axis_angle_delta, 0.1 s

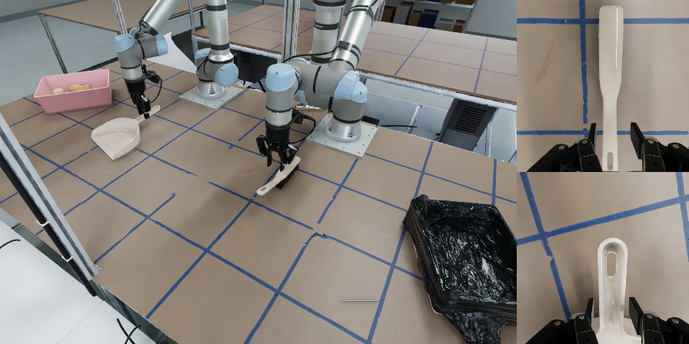R 424 -401 82, 0 0 -100, 25 97 1, 45. L 479 292 132, 0 0 -100, -1 100 0, 45. Camera 1158 643 763, -64 -40 -65, -53 85 0

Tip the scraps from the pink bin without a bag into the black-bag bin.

right position: 0.0 0.0 2.6; rotation: -0.36 -0.88 -0.31 0.1; gripper: 4.5
left position: 0.0 0.0 0.0; gripper: 4.5
